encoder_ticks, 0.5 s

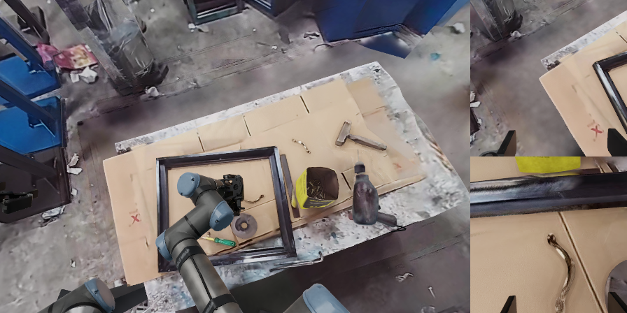R joints -38 -122 -92 -76 64 130, 546 -101 47, 15 -52 -84, -96 -28 0, 88. L joints -45 -54 -110 -86 71 42, 374 445 414, 46 0 -89, -1 -100 0, 87. Camera 352 -117 1098, 32 7 -95, 22 -98 0
1610,655,1005,1179,2775,3526,88,1537,1436,792,1070,2855,2526,87

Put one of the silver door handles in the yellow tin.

1613,651,1005,1183,2774,3534,83,1537,1436,792,1070,2855,2526,87
